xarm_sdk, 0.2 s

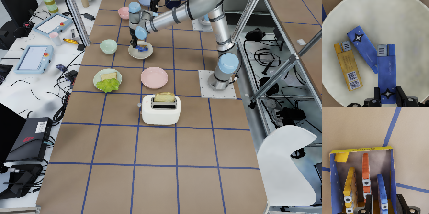R 507 -255 126, 25 16 -96, -32 95 8, 34. L 626 65 62, 7 -2 -100, 25 97 0, 24. Camera 456 1138 999, -4 -49 -87, -100 -1 5
right.set_servo_cartesian([506.9, -254.6, 126.2, 175.3, 16.6, -162.8])
right.set_gripper_position(333)
left.set_servo_cartesian([626.3, 65.3, 62.4, -179.9, 4.1, 165.7])
left.set_gripper_position(236)

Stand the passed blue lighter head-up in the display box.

right.set_servo_cartesian([514.1, -232.4, 134.0, 170.4, 18.0, -166.4])
right.set_gripper_position(335)
left.set_servo_cartesian([621.1, 57.5, 74.3, -173.9, 4.1, 178.5])
left.set_gripper_position(0)
